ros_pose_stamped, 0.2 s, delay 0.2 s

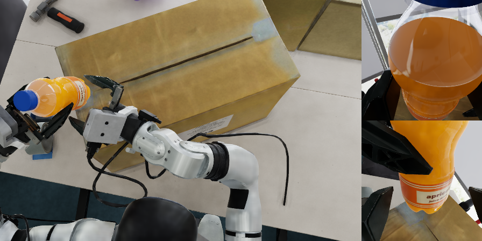R 239 206 364, 31 94 -14, 84 -21 50, 81. L 229 242 392, 83 -55 10, -53 -83 -18, 58. Camera 78 -15 919, 28 6 -96, 22 -98 0
right_pose: {position: {x: 0.2385, y: 0.2060, z: 0.3641}, orientation: {x: -0.476, y: -0.585, z: -0.614, w: 0.233}}
right_gripper: {position: 0.0809}
left_pose: {position: {x: 0.2292, y: 0.2417, z: 0.3921}, orientation: {x: 0.622, y: -0.253, z: 0.725, w: 0.150}}
left_gripper: {position: 0.0577}

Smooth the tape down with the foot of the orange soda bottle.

right_pose: {position: {x: 0.2272, y: 0.1792, z: 0.3625}, orientation: {x: -0.481, y: -0.590, z: -0.605, w: 0.234}}
right_gripper: {position: 0.0815}
left_pose: {position: {x: 0.2167, y: 0.2885, z: 0.3895}, orientation: {x: 0.596, y: -0.175, z: 0.762, w: 0.181}}
left_gripper: {position: 0.0178}
